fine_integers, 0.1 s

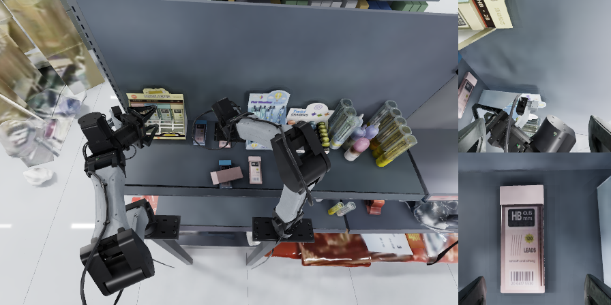R 348 -39 68, 49 6 -87, 1 -100 -7, 71. L 280 203 246, 81 -54 -22, 18 -12 98, 75. Camera -181 -26 844, 50 -1 -87, 2 -100 3
34783,-3854,6814,-29745,108,-7757,7109,28017,20316,24555,16219,8760,6984,7475

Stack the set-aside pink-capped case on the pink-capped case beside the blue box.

28097,-9071,7614,-30179,32,-7233,7248,28001,20295,24549,16224,8748,6972,7512
